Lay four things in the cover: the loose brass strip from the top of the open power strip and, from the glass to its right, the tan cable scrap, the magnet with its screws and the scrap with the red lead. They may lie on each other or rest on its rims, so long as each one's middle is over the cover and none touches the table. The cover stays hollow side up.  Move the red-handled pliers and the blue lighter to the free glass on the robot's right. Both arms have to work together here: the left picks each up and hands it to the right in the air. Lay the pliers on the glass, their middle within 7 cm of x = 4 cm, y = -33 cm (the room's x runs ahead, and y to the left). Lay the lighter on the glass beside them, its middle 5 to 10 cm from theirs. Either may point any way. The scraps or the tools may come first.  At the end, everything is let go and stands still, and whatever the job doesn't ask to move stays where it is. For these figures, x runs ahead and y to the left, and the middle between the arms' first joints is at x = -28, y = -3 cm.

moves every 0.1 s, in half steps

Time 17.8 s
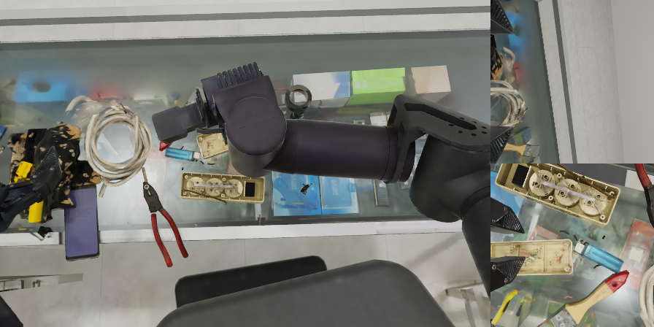C578 R495706307500600499467501594028e568633275 L413661296509556582599503487104e442655178

R548486476500478500500e565476515
R555492466502476500500e576476508
R567492467502474498500
R563496463500474500500
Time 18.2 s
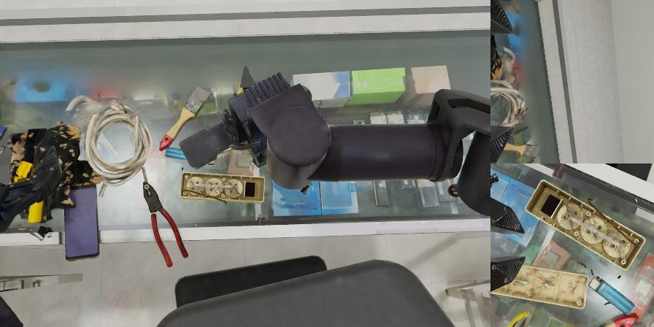C578 R506705300500600500450500587028e582629275 L413661296509556582599503487104e442655178

R565498463500476500500
R567502459500476500500
R542502473500486500500
R544504473500486500500
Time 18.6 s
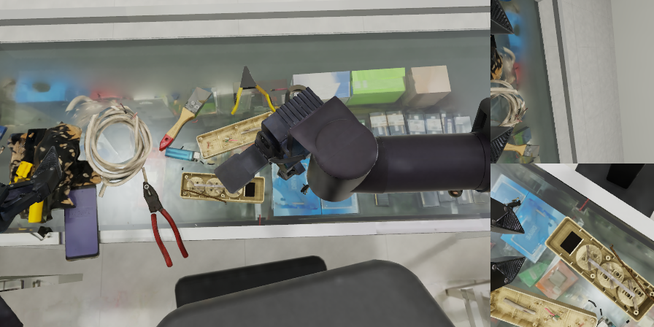C578 R517705294500600500438500579028e596626272 L413661296509556582599503487104e442655178

R551506466500476500500
R567510461500474498500e568470477
R555520466500476498500
R544528473500480498500
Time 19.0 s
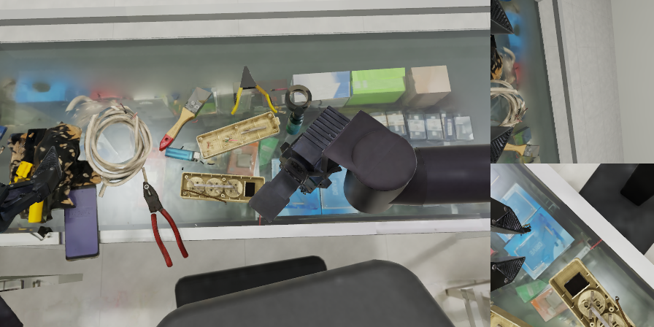C578 R527708287500600500425500567028e606622268 L413661296509556582599503487104e442655178

R534528481500484500500
R529524484500486500500
R521516490500492498500
R510518495500496498500
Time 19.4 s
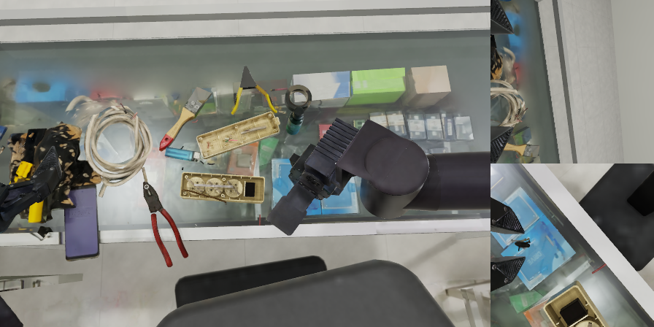C578 R531712284500600500420500560028e610621266 L413661296509556582599503487104e442655178

R504520498500496500500
R502518498
R502514498500496500500
R500514498
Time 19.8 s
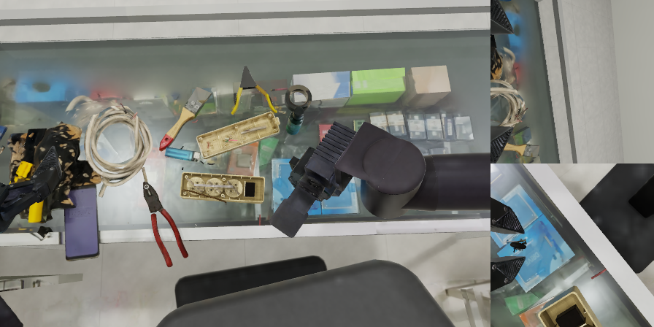C578 R532715284500600500419500558028e610621265 L413661296509556582599503487104e442655178

R502514500
R502514500500498500500
R502512500
R502508500
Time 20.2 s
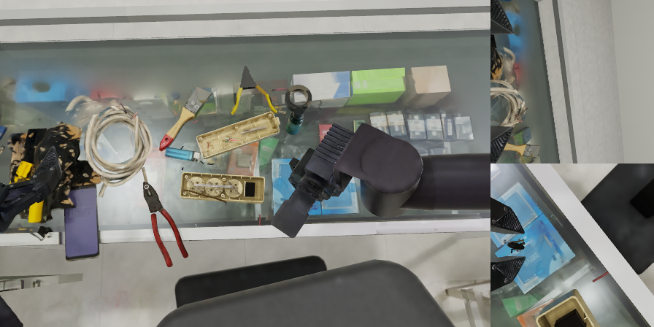C578 R532717284500600500418500557028e610622265 L413661296509556582599503487104e442655178

R500502498
hold
hold
R500500498500498500471
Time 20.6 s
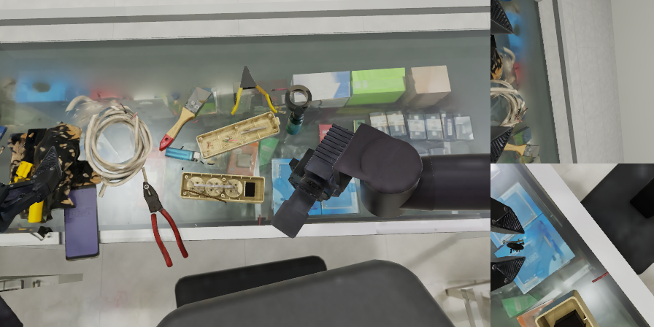C578 R532718284500600500418500557024e609622265 L413661296509556582599503487104e442655178

R500500498500498500471
R502500500500500498480
R502500500500500498487
R500500500500500500487
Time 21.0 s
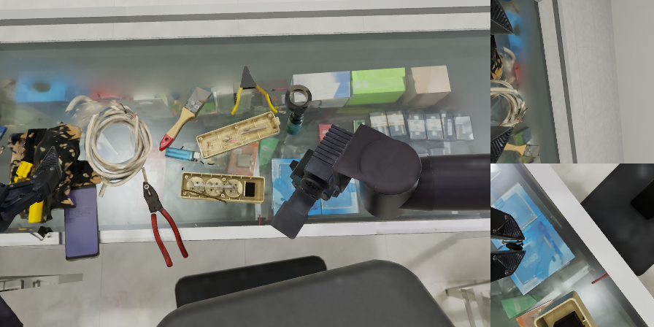C578 R532718284500600500418500557013e609622266 L413661296509556582599503487104e442655178

R500500500500500500487
hold
R500480500
R500458500500504500490
R472438518500512502490
R445430532500518502490
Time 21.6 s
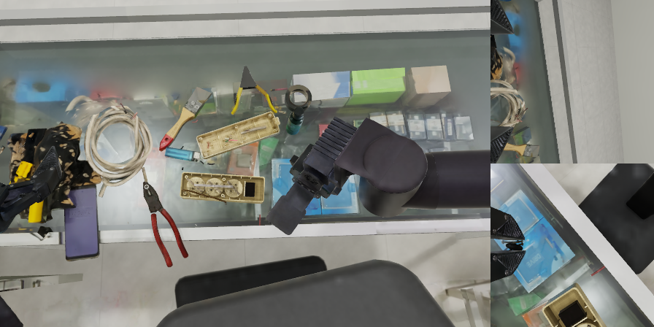C578 R531711284501600499420502560013e610621266 L413661296509556582599503487104e442655178

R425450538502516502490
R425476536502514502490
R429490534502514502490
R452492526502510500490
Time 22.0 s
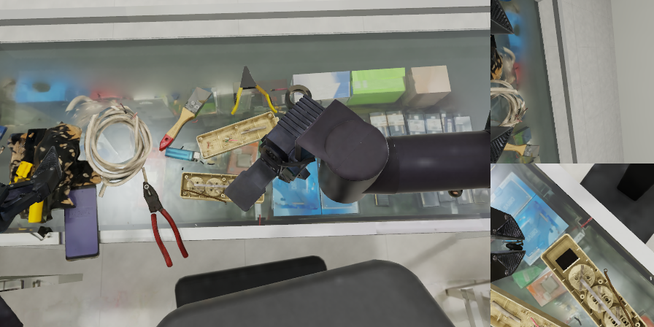C578 R516705291500600500428500569013e596624273 L413661296509556582599503487104e442655178

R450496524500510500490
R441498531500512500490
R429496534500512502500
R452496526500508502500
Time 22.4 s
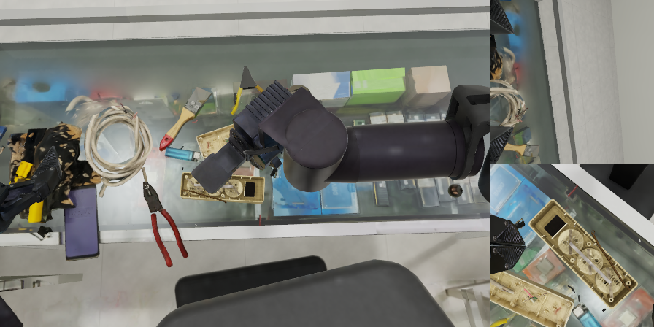C578 R505705296500600500433500574000e585626277 L413661296509556582599503487104e442655178

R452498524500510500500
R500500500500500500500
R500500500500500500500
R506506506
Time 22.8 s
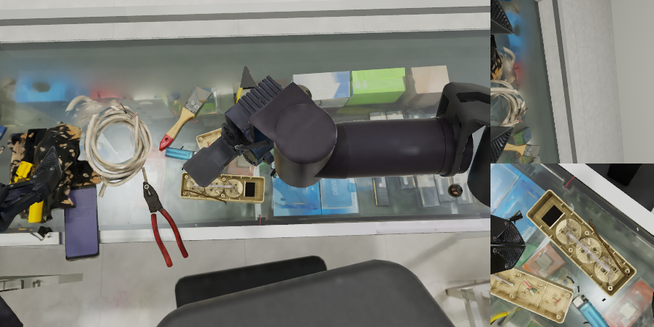C578 R503705298500600500434501575000e582627277 L413661296509556582599503487104e442655178

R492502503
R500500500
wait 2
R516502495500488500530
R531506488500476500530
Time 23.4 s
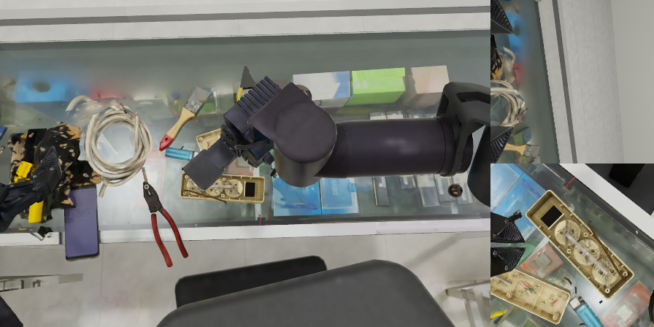C578 R504705297500600500430501572013e584626277 L413661296509556582599503487104e442655178

R545512486500470500524
R548516482500466500509
R545524486500468500500
R535528489500474500500
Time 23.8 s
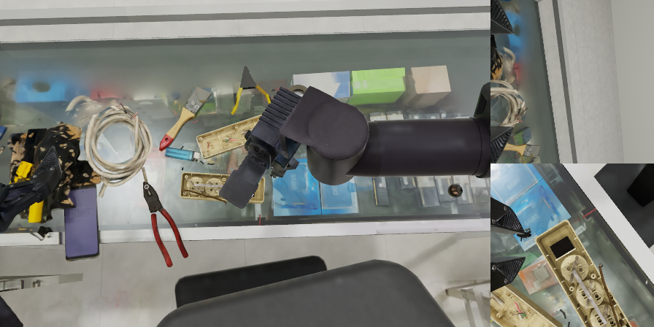C578 R512709294500600500416500554029e593623276 L413661296509556582599503487104e442655178

R527526490500482500500
R520518496500488498500
R512518499500492498500
R504518502
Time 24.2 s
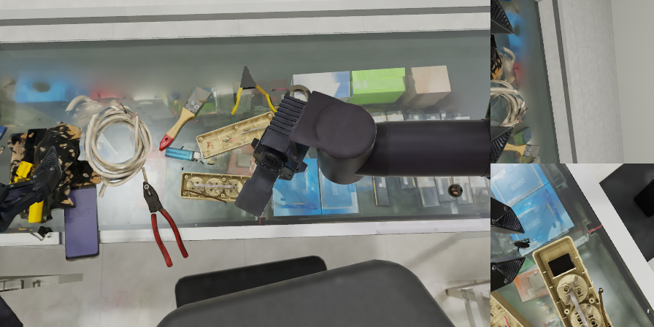C578 R515713293500600500411500546029e595623275 L413661296509556582599503487104e442655178

R504518500
R500516498500496500500
R500516498
R500514498
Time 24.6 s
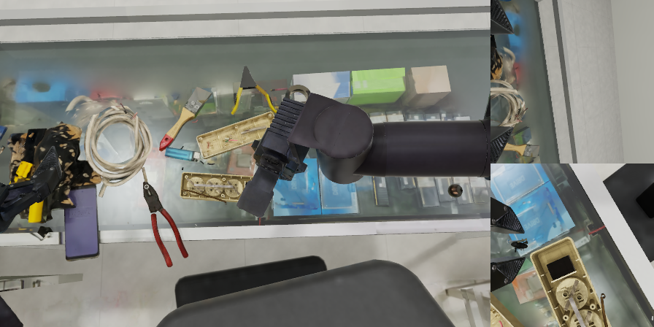C578 R516716293500600500411500545029e595623275 L413661296509556582599503487104e442655178

R502514498500498500500
R502510498
R500506498
hold
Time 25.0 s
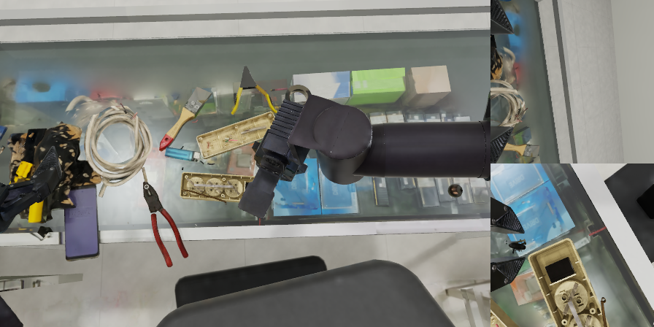C578 R516717293500600500410500544029e594624275 L413661296509556582599503487104e442655178

hold
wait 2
R502502500500500500470
R502504500500500500470
R502504500500500500480
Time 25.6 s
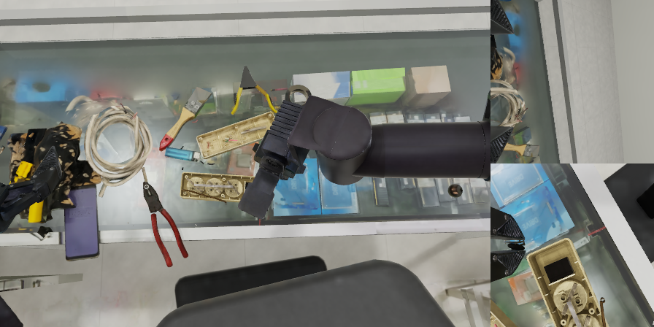C578 R516717293500600500410500544013e594624275 L413661296509556582599503487104e442655178

R502502500500500500488
R502502500500500500488
R502502498500500500488
R502502498
R504502498
R504502498
R502502498
R502502498
R502484498500502500490
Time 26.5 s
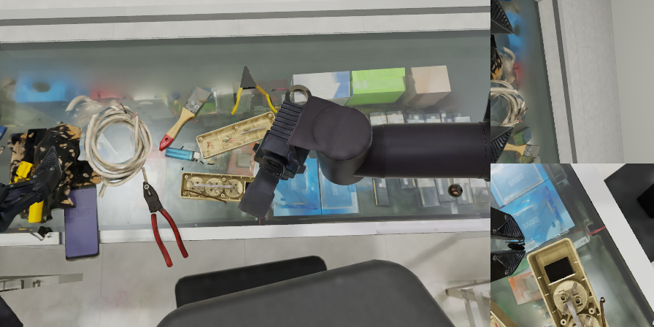C578 R516717293500600500410500544013e594624275 L413661296509556582599503487104e442655178

R502464498500506500490
R477440512500516500490
R454426526502526502490
R431444531502526504490
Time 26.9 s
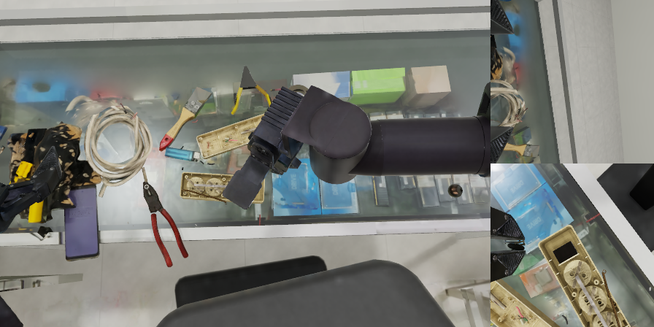C578 R512707295501600500417501556013e591623276 L413661296509556582599503487104e442655178

R425470530500526502490
R432484529500524500490
R431488531502524502490
R431494533502526502490
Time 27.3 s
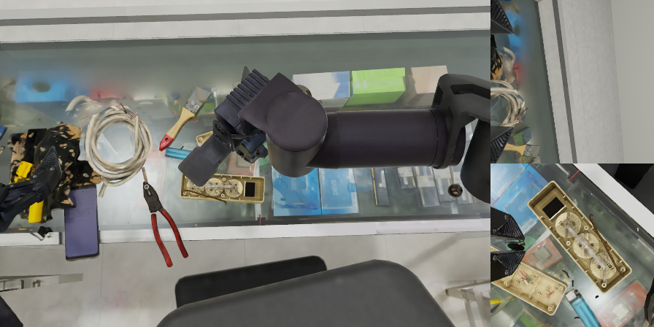C578 R498705301501600500429500570013e578626279 L413661296509556582599503487104e442655178

R431498531500524502490
R440508525500524502490
R450516520500522500490
R459518515498518500490
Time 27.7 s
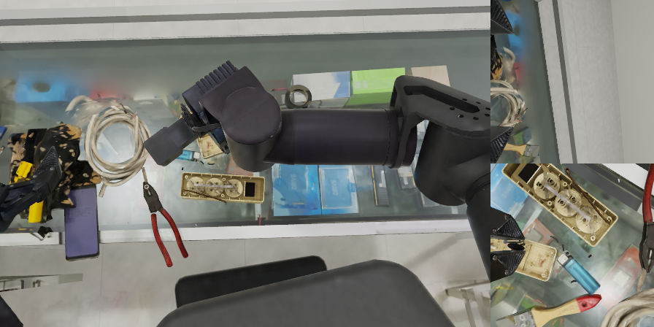C578 R488707306501600500441500581013e564628279 L413661296509556582599503487104e442655178

R465512513498514502490
R477506510500510502490
R488510503500508502490
R492514501
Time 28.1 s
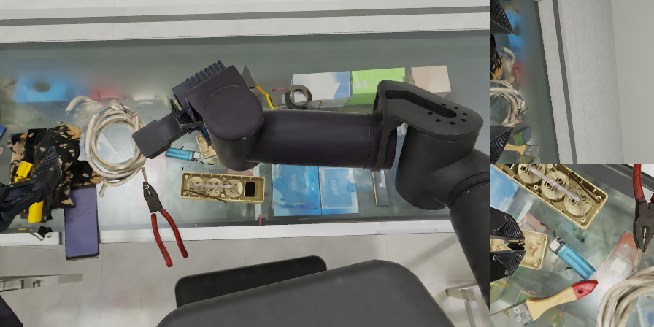C578 R484710308500600500447500585013e559629278 L413661296509556582599503487104e442655178

R496514502500504500490
R494510502
R494510500500504500490
R496510500
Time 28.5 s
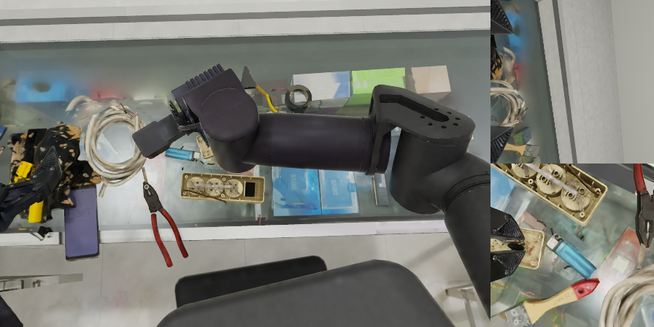C578 R484713308501600501449500586013e557630277 L413661296509556582599503487104e442655178

R496510500498504502490
R496508502
R496502500
R494498500
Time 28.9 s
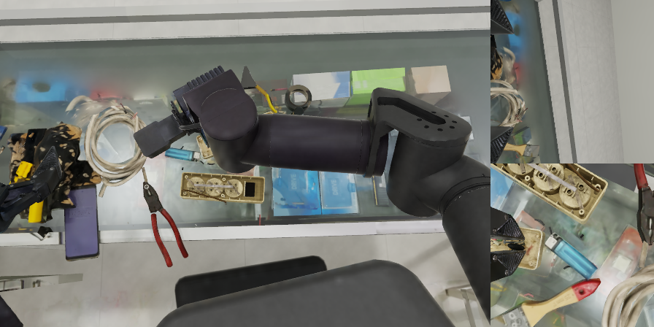C578 R484715308500600500450500587013e557631276 L413661296509556582599503487104e442655178

R496496500
R496496500
R496496500
R496496500
R496496500
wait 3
R500498500500500500514
R500498500500500500512
R500480500500506502510
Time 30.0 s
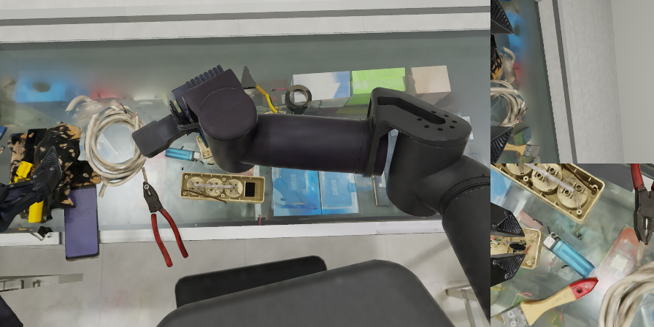C578 R483714308500600499451501587022e557631276 L413661296509556582599503487104e442655178

R500460500498512504500
R497452486497522510500
R496454470497530514500
R496472450495532516500
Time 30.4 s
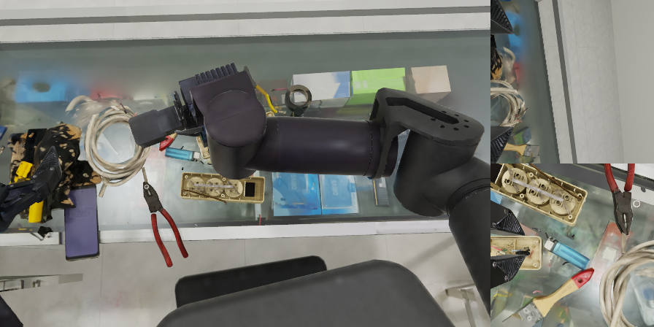C578 R482705304492600498467499594024e560632275 L413661296509556582599503487104e442655178

R496484444493534517500
R497496438495534518500
R495500435497534518500
R493504431497532518500
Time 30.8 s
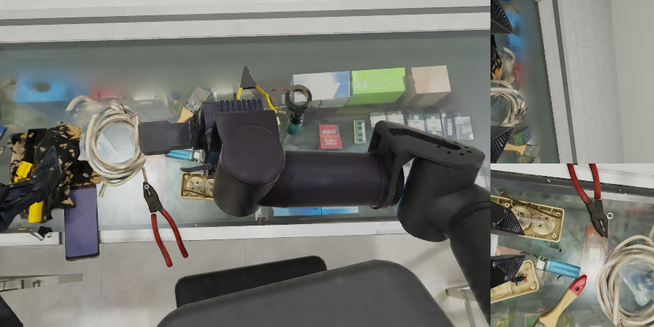C578 R481703293479598500492499600024e563640267 L413661296509556582599503487104e442655178

R495506435497532518500
R498508454495520512500
R498518448493518509500
R499510466499522508500
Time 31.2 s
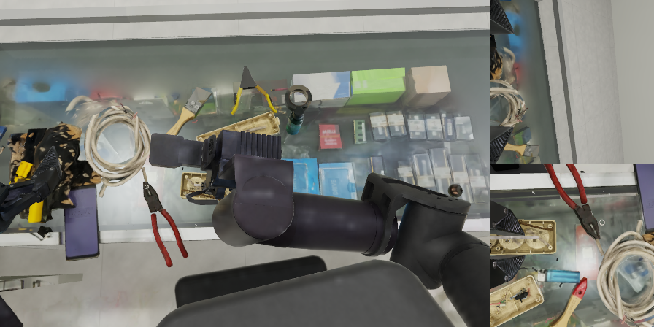C578 R481703286471596505508498600024e563650252 L413661296509556582599503487104e442655178

R496516454495518508500
R499514466496514506500
R502514480498512504500
R499514488500510504500
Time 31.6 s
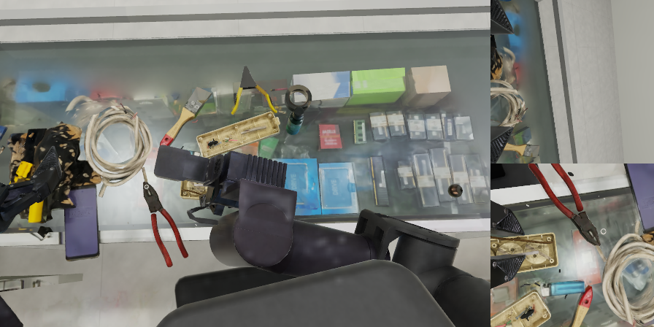C578 R481705281468595506518500598024e561655240 L413661296509556582599503487104e442655178

R499514490500510502500
R499514488498510502500e484510451
R501514492500510502500e482510446
R501518486498508502500
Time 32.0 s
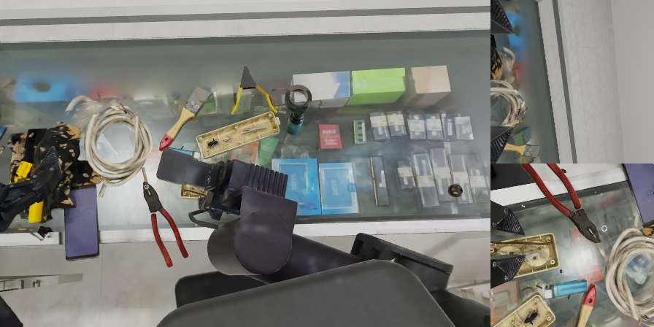C578 R480708279467594509525500597024e559657232 L413661296509556582599503487104e442655178

R503512490498506500500
R500506494
Re493502481
Re493502481
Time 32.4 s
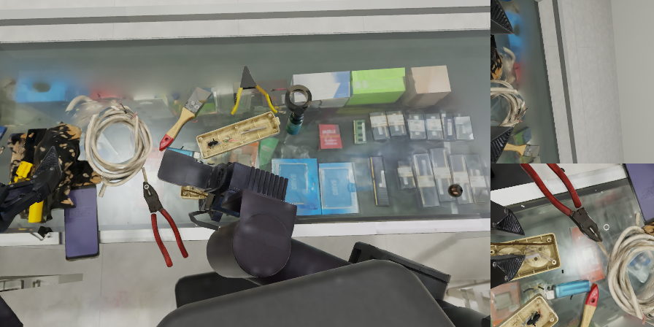C578 R480708279467594509526500596024e558657229 L413661296509556582599503487104e442655178

R502504496
R502502498
hold
hold
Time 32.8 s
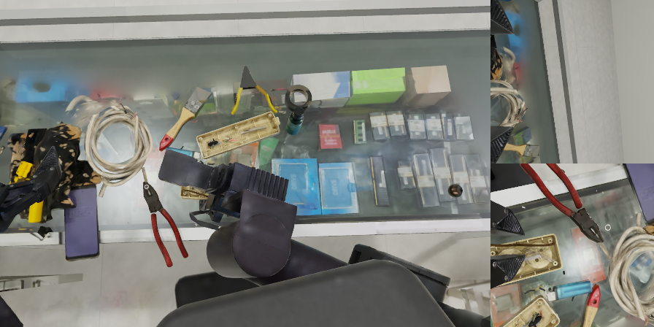C578 R481709279467594509527500596024e558657228 L413661296509556582599503487104e442655178

hold
hold
R500502500500500500475
R500502500500500500475
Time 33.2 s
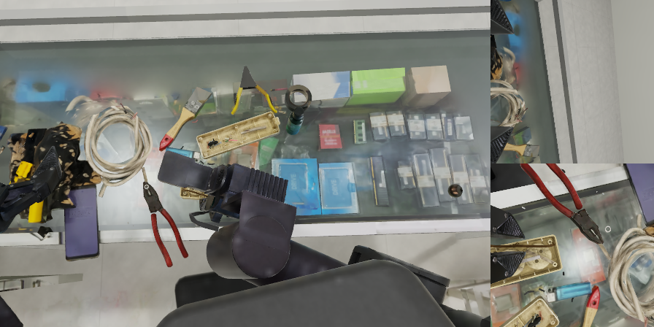C578 R481709278467594509526500596009e557657227 L413661296509556582599503487104e442655178

R502502500500502500484
Re497500490
hold
hold
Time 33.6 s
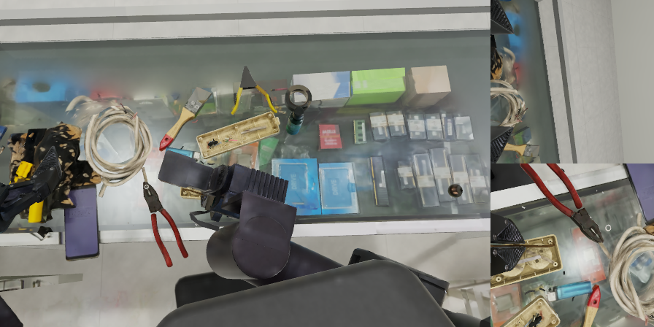C578 R481709279467594509527500596003e557657227 L413661296509556582599503487104e442655178

hold
hold
R502486504500492500497
R505470508500486500497
R517466541504480496497
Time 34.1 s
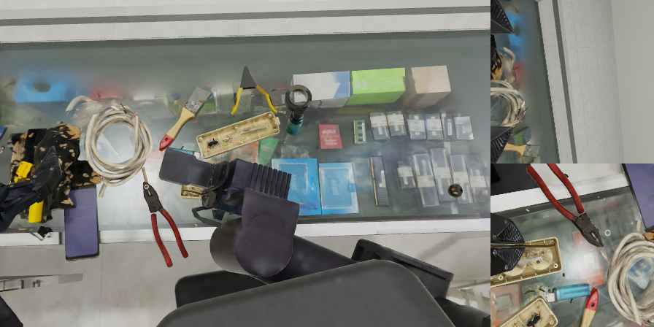C578 R482706279467594505520502598003e559657231 L413661296509556582599503487104e442655178

R527474562504476496497
R529482563502480496497
R531488565502482496497
R531494567502480494497
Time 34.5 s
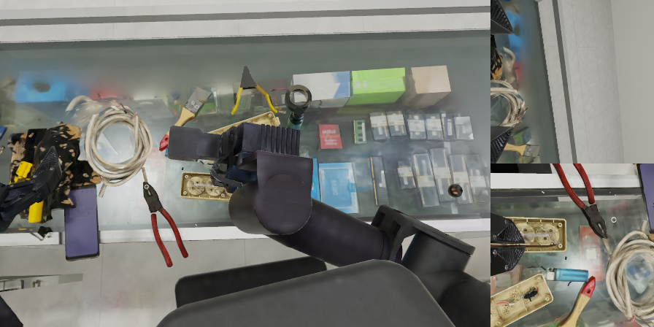C578 R487704290469595500504501600003e565654242 L413661296509556582599503487104e442655178

R540494575502482494497e540472571
R538494575502480494497e542466574
R542494584507478493497
R536498575504480494497
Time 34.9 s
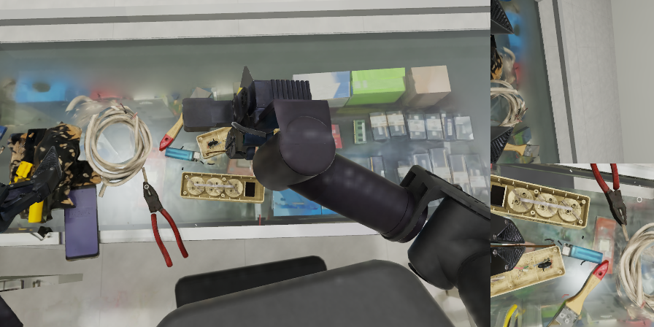C578 R493704301473596496490502599003e571650253 L413661296509556582599503487104e442655178

R535506569504482496497
R528510556502482496497e528466546
R524512546502486496497e524466546
R523508544504488494497
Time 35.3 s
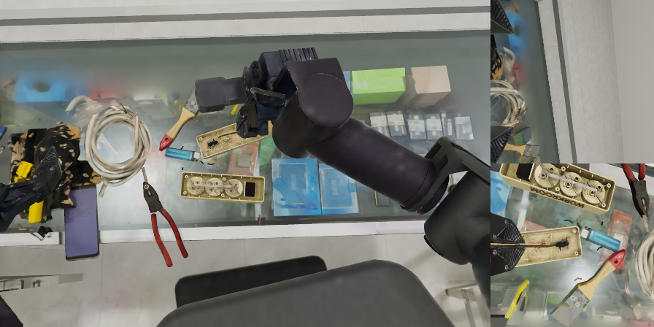C578 R498706312475597494478501598003e576644261 L413661296509556582599503487104e442655178

R514506527502490496498
R507512515502492498498
R504516506
R502516502500496500498e507492509
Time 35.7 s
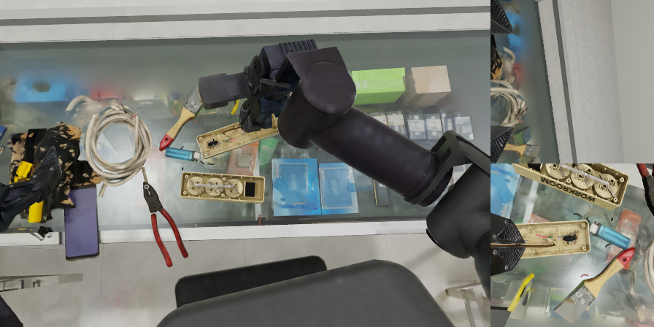C578 R500708316477597493473500596003e577642263 L413661296509556582599503487104e442655178

R502514500e507490511
R504510506502496498498
R502512504502494500498
R500512502
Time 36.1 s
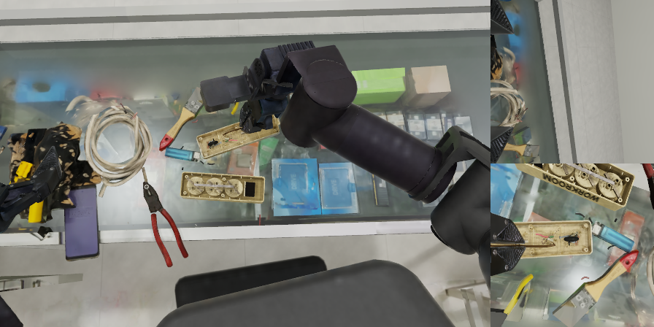C578 R500711316477597493470500595003e578641264 L413661296509556582599503487104e442655178

R502508500
hold
hold
hold
hold
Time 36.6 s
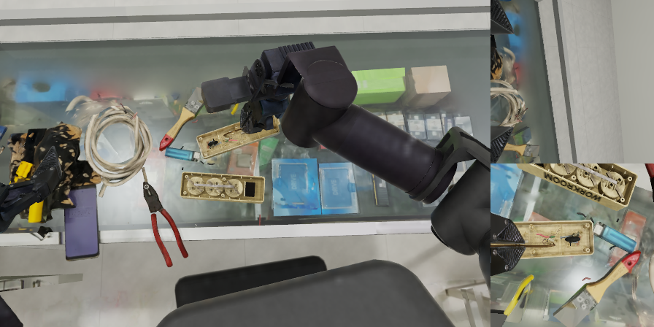C578 R501712316477597493470500595003e578641264 L413661296509556582599503487104e442654178

R500500500500498500516 L513512491496496500460
R500500500500498500516 L526524480492492501460
R500492502498500502512 L547534470490490499463
R498484502498500504505 L553542464488488499479
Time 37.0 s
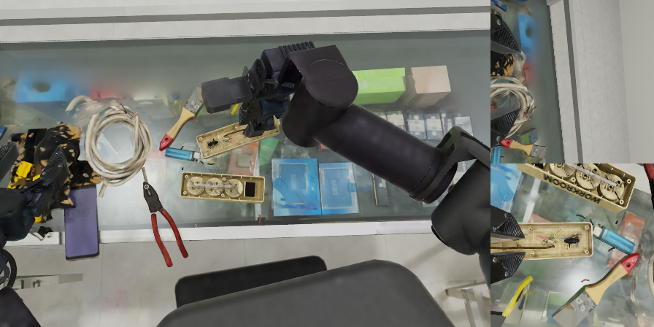C578 R501711316476597492469501595016e578641264 L418666292502561580600504494065e447654174

R500480504500500506500 L553542466486490497494e527486464
R500474502499500508500 L555540464486490497500e523486466
R500470498497500510500 L555540464488490499500
R500466498495498512500 L559544463486488497500
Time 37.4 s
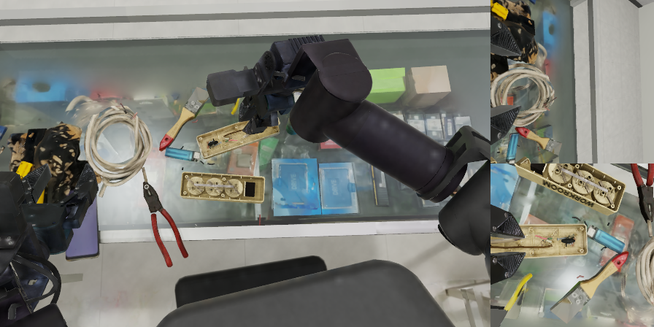C578 R500706316470595490469500595017e581641264 L427674285495568574600504503062e453651168

R500476500497498508500 L540530473490492495500
R504476496497498508500 L542526477492494495500
R505468484495494514500 L543536467488488499500
R511462487497494516500 L559544463486488495500
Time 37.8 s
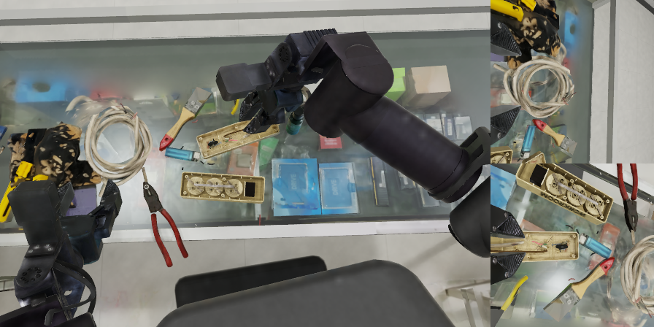C578 R501701314464593487466501594017e584641263 L433680280491572569599504510062e459649165

R509476493499498508500 L542528475492494495500
R509480485497494508500e528490498 L532528472490492497500
R512476475495490510500e534488497 L543536467488488497500
R522476478497490510500 L549542462486486495500
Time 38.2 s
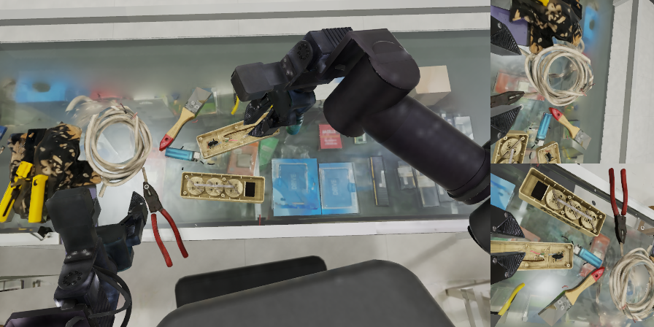C578 R503696310458589482462500592017e591639262 L444687273488578562598501518062e461646160

R509482483497492508500 L528530472490490497500
R514488479498492506500 L520534474492490497500
R514484469497488508500 L534544471490488495500
R523486466495488508500 L547558460486486495500
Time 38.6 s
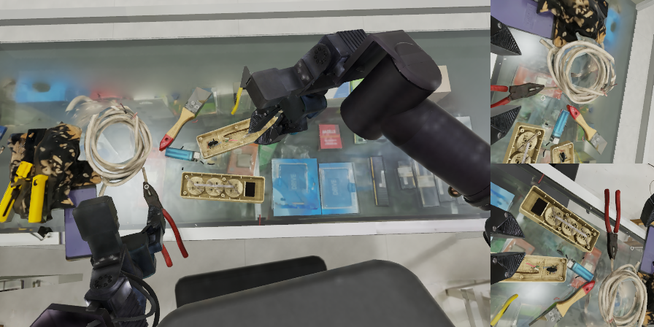C578 R506693305455586477455500589017e596638259 L450694268484582556596501527062e462643156

R514490479498492506500 L534536475492492497500
R514492481498492504500 L532540476492494495500
R512490477498490504500e524486498 L524544482492490497500e493492491
R514494479498492504500e526484498 L528546478492490495500e489494491
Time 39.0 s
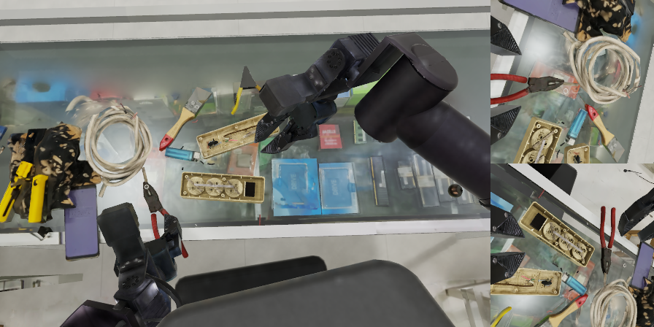C578 R509691300453584472450501586017e600637258 L455702264482584550594500534062e462641153

R511496483500492502500 L521536484494494498500
R507496487500494502500 L517528485496496498500
R505496486 L513524491498496498500
R507496489498496502500 L509522493496496500500e472504500
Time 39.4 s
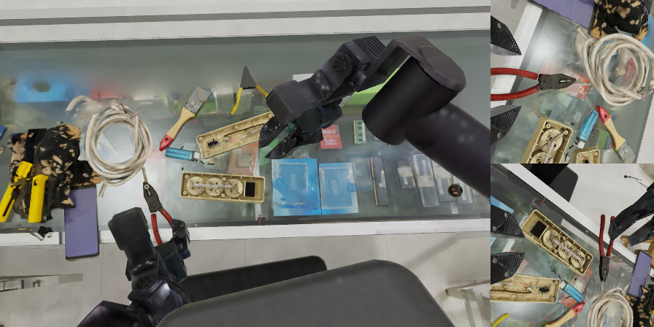C578 R510690297453583470447500585017e603636257 L458708262481586547593500538062e461640152

R505496490 L508518495e464506503
R504498494500496502500 L504514500500500500500
R504498494 L506512496
R504498496e512488505 L506512494498498498500e472502502
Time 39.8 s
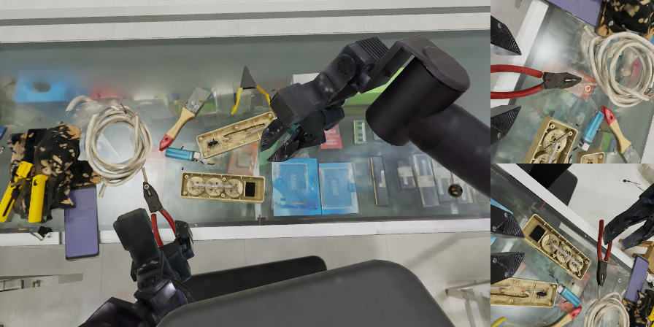C578 R511690296453582469445500584017e604635256 L459710261481586547592499539062e457640152

R504496494498498502500e512488505 L504514494e461506505
R504496494 L502512500500498502500
L504506500
L504502498e488502503
